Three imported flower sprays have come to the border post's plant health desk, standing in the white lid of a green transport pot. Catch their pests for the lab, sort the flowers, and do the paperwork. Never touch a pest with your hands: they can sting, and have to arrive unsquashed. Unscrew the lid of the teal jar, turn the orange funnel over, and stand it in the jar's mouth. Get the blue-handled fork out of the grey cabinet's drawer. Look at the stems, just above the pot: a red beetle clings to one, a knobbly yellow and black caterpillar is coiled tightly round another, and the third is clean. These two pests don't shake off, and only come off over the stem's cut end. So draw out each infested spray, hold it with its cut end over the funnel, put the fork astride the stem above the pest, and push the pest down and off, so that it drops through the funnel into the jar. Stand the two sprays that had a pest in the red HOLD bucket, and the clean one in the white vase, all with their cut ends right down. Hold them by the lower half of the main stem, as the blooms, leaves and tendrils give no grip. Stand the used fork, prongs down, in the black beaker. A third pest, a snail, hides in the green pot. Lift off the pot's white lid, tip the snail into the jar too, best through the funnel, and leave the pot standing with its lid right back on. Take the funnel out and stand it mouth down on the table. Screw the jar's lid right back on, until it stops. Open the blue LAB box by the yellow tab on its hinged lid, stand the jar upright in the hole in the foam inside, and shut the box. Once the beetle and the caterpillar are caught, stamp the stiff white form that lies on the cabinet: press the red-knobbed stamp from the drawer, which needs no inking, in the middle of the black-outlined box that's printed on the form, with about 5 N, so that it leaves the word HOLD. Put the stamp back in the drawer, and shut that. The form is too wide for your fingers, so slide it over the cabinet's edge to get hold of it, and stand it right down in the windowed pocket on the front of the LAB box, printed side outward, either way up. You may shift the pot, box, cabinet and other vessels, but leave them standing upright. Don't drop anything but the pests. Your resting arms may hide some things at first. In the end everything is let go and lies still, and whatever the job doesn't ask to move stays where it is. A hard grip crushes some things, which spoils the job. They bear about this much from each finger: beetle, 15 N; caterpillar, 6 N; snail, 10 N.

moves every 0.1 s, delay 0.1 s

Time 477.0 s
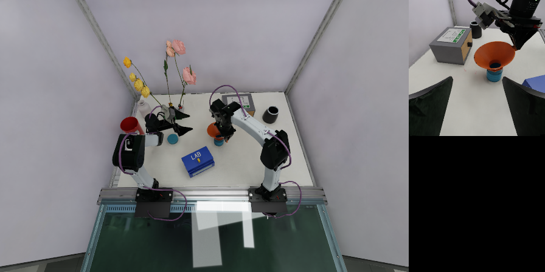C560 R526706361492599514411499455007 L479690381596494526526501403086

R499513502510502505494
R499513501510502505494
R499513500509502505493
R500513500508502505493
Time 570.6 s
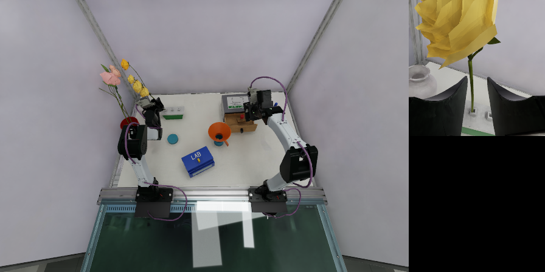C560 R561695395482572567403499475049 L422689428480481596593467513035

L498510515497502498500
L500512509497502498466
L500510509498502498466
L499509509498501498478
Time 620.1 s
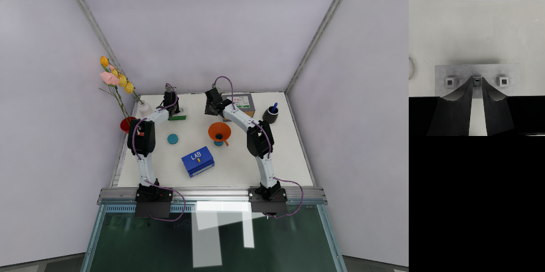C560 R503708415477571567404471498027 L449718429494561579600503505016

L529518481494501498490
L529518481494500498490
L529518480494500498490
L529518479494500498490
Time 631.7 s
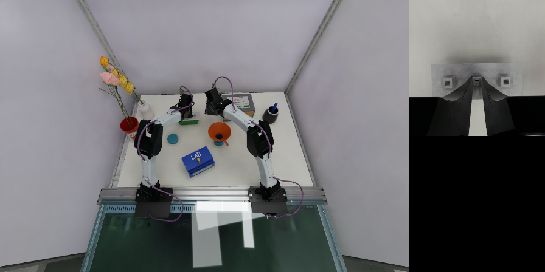C560 R503708415477571567404471498027 L468720419495570572600503505016

R477508508506501502500 L510437517509497498490
R463516503506501502500 L496436505513493497490
R452520497506501502500 L478443490515489496490
R453518496505501503500 L461458465513486497490
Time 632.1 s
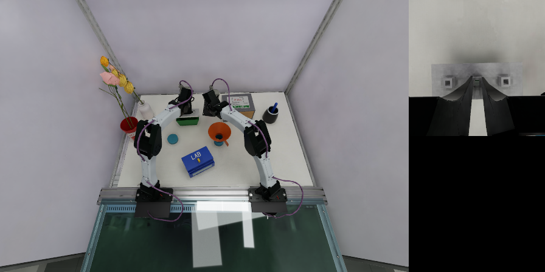C560 R498713415477570567404471497027 L467712418493571570600504506016

R460512501506502504500 L453461453514483497490
R479506516505502504500 L448459450514480498490
R494504527504501504500 L446460450514478499490
R501499525504502503500 L452459457513480499490
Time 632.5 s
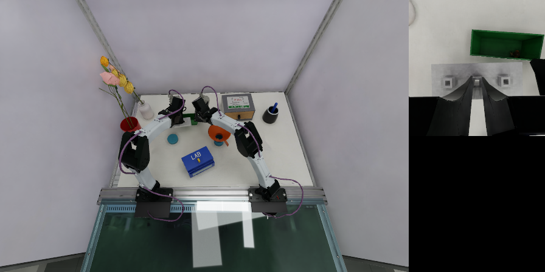C560 R485721412474569567405471492027 L453709397483572567598506518016

R504497518503502503500 L456461462512482499490
R502495509502501502500 L465465474512485499490
R497493505502499502500 L471471481511488499490
R497493504502499502500 L482478493510492500490
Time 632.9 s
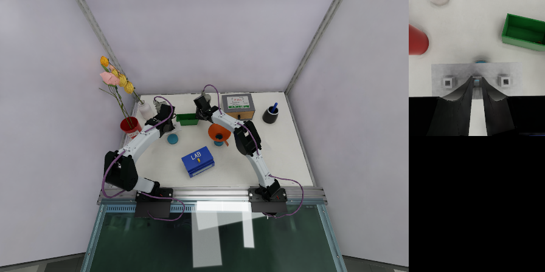C560 R487722417475568568405470495027 L441702382474570566595505531016

R496494503502499502500 L490482503509494500490
R498499498500500500500 L495483510509495500490
R499502495499501499500 L497483513510496499490
R500502495 L500477515511498499490
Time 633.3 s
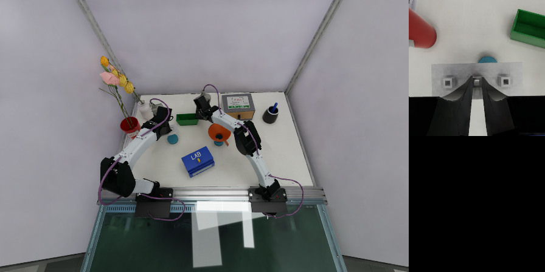C560 R487722417475568569405470495027 L438701378472571565594506534016

R502501497 L504471516512501498490
R502502497 L504472516512501498490
R501501497 L504471517512501498490
R502501497 L504471518513501498490
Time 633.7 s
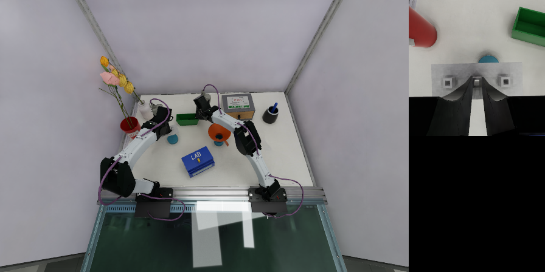C560 R487722417475568569405470495027 L438701377472571564594507534016

R502501497 L504471518513500497490
R501501497 L505471518513500497490
R501501497 L505471518513500497490
R501501497 L505471518513500497490
R502501497 L505471518513500497490
R501501497 L505471518513500497490
R501501497 L505471518513500497490
R501501497 L505472518513500497490
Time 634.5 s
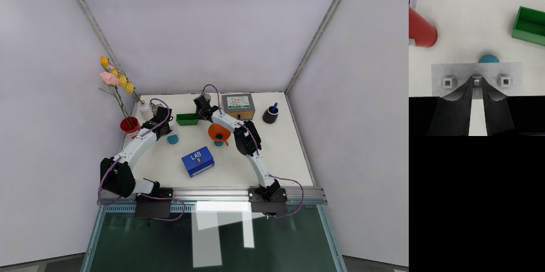C560 R487722417475568568405470495027 L438701377472571565594507533016

R501501498 L504476517512500497490
R501501497 L503484514509500498490
R501501498 L502491510505500499490
R501501497 L502494509504500500490
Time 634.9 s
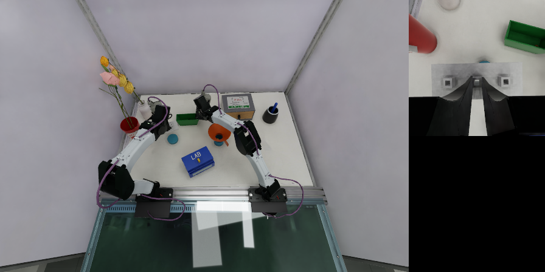C560 R487722417475569568405470495027 L438696380474567570594502534016

R501501498 L502494508504500500490
R501501498 L502495508504500500490
R501501498 L501495508504500500490
R501501498 L501495508504500500490
R501500498 L501495508504500499490
R501501498 L502495508504500499490
R501500498 L502495508504499499490
L502495508504499499490
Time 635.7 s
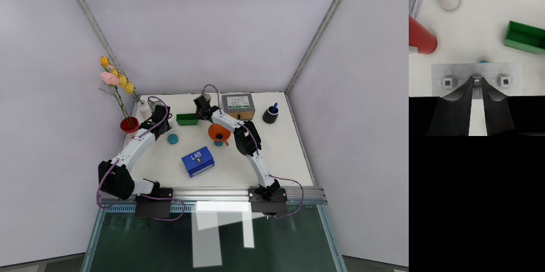C560 R487722417475569568405471495027 L438695380474566570594502533016

L502495508504499499490
R500500498 L502495508504499499490
R497503499500502500500 L502495508504499499490
R494505500501503500500 L501495508504500499490
R490506503502502501500 L501496506
R487507507503502502500 L500498504
R485508508503498503500 L500500502
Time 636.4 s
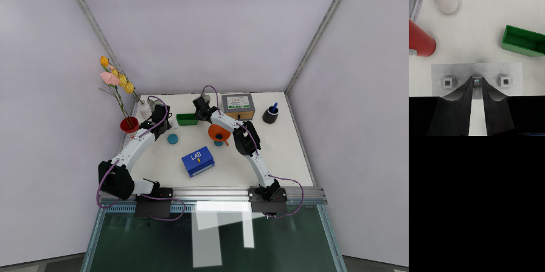C560 R486724417477569568404471497027 L439694381474565572594500533016

R483506508502495504500
R486502506502495504500
R488500504502496503500
R490498502502496503473
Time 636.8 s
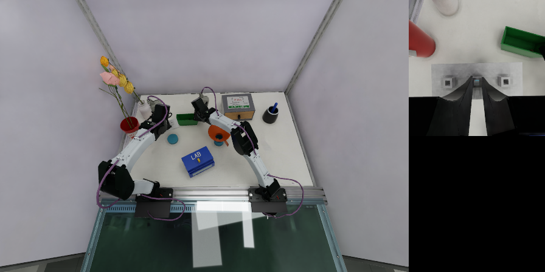C560 R484727418476568569405470496027 L439694382474564572594500533016

R491498502501496502473
R492498501501496502483
R493498501501497502500
R493498501501497502500 L499502500
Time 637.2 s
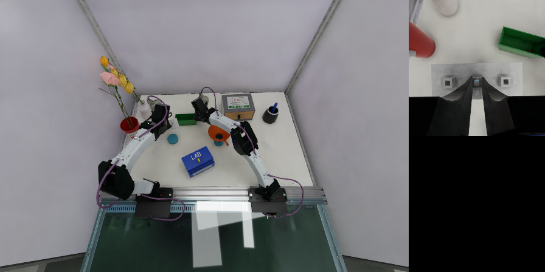C560 R484727418475568569405470495003 L439694382475564573594500533016

R493498501501497502500 L499502499
R495483499501497502497 L499502499
R497467496500497501497 L499502499
R495465496499496500497 L499502499
R491462498499495500497 L499502499
R507452501503491503497 L499502499
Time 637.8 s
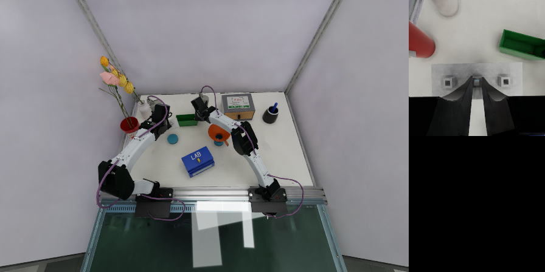C560 R485724417478571566404473496003 L439694382475564573594500533016

R527448501505488505497 L499502499
R551446493505483504497 L499502499
R564425493508480506497 L499502499
R568407496511478508497
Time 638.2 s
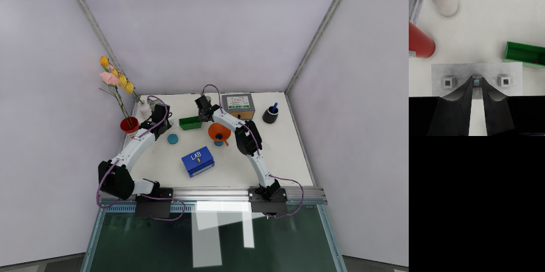C560 R494724411475578558403477489003 L439694382475564573594500533016

R564406492511477509497 L499502499
R558414484509474509497 L499502499
R556429474506473507497
R557444468504472506497
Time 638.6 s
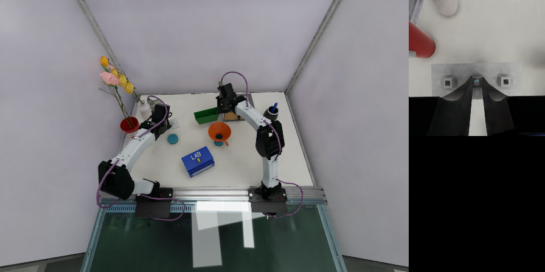C560 R519703412465574558406475476003 L439694382475564573594500533016

R559452464503473506497
R557458463503475506497
R552461462503477506497
R540471463504480506497
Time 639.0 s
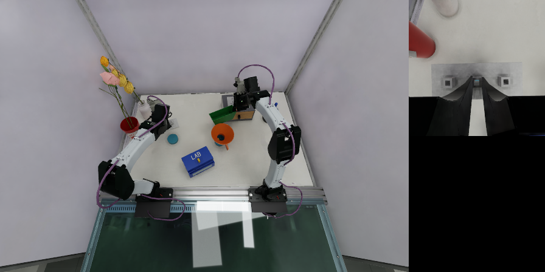C560 R542693406456574551411474462003 L439694382475564573594500533016

R531480464503482507497
R513469474508485500497
R499453485513488493497
R489443492518490486497
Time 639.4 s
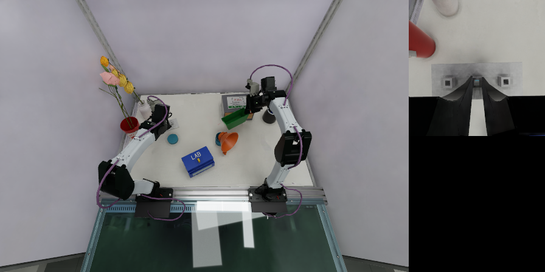C560 R555691399454576546414475455003 L439694382474564572594500533016

R488437495522492481497
R490441493523495479497
R496448491521498477497
R497456493521500476497
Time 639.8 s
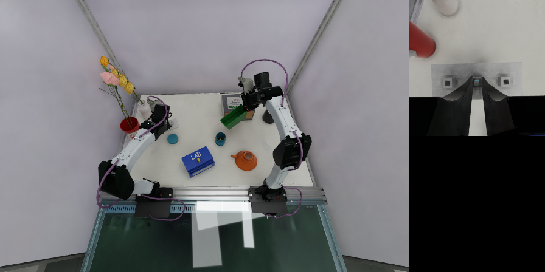C560 R551681398464577552416498446003 L439694382474564572594500533016

R495461497522500475497
R493462497523500475497
R493461496524501475497
R493462495524502476497
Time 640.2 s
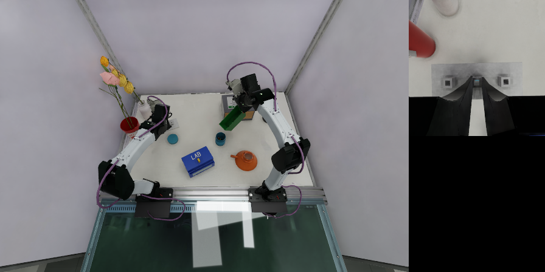C560 R546676395482577561421526444003 L439694382474564572594500533016

R493464495524502476497
R494467496523503478497
R495469497523503480497
R495474499521504482497
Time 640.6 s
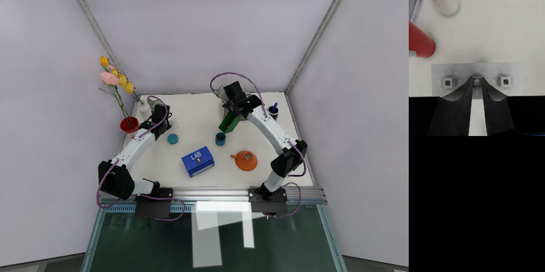C560 R539674391498571571434552446003 L439694382474564572594500533016

R494478500520504482497
R493476499520504483497
R492477498520504483497
R492479497519504483497
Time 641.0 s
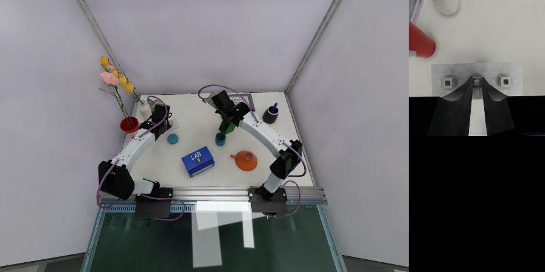C560 R534673388509561579446569453003 L439694382474564572594500533016

R492480496518504482497
R491480496518505482497
R490481496517505481497
R489483494517505480497
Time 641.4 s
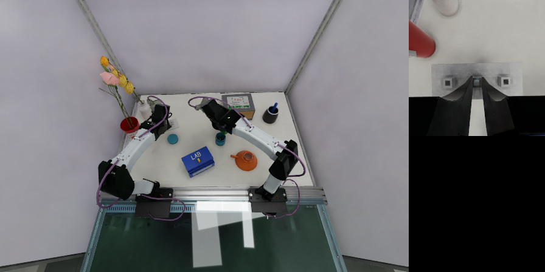C560 R529670385517549586458582461003 L439694382474564572594500533016

R490484493516505480497
R491484491516506479497
R491483491516506480497
R492484490517507479497
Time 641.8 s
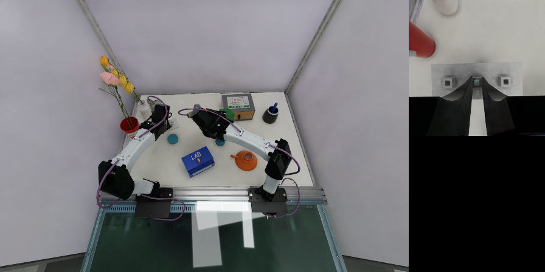C560 R522669383523536590473592470003 L439694382474564572594500533016

R492486488516507479497
R492487487516507479497
R491487487515507480497
R498486490512507485497
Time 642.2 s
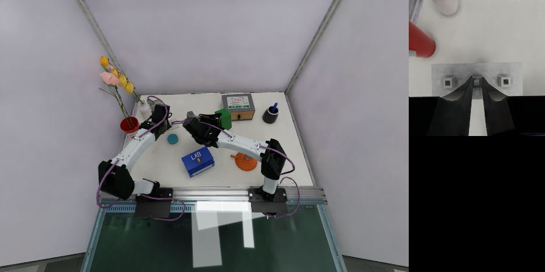C560 R516670380527522594491598480003 L439694382474564572594500533016

R503485493510507491497
R508484496507507495497
R510487496506507496497
R510489496504506497497
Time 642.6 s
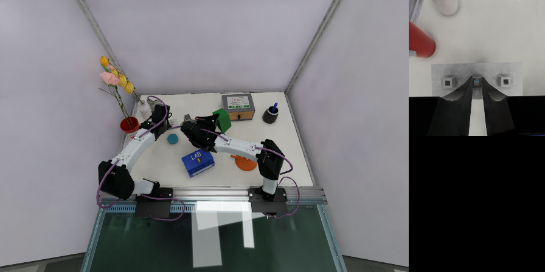C560 R513669379529513595498599487003 L439694382474564572594500533016

R509491496503505497497
R508491499502504497497
R507489501501503498497
R507489501501503498497
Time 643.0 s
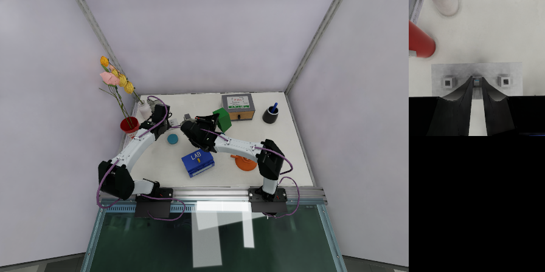C560 R514668379530512595498599488003 L439694382474564572594500533016

R507489501502503498497
R506489500502503498497
R506489500502503498497
R506490500502503499497
R507490500502503499497
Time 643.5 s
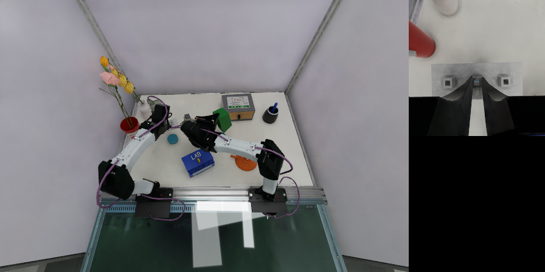C560 R514668379530512595499599488003 L439694382474564572594500533016

R506490500502503499497
R506490500502503499497
R506490500502503499497
R506490500502503499497
R506490500502503499497
R505490499502503500497
R506491499502503500497
